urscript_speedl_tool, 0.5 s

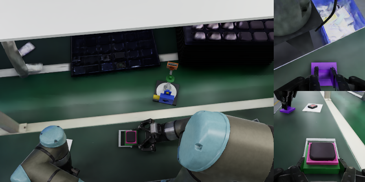R -7 1007 248, -81 59 -1, -2 -1 100, 67. L -295 994 87, -10 95 -29, -95 0 33, 26. Camera 1024, 0 90 43, 100 0 0

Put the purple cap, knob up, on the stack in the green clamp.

speedl(in_tool([0.000, 0.000, 0.000, 0.00, 0.00, 0.00]), a=5) # right
rq_move(86) # right
speedl(in_tool([0.024, 0.000, -0.076, 0.00, 0.00, 0.00]), a=5) # left
rq_move(203) # left
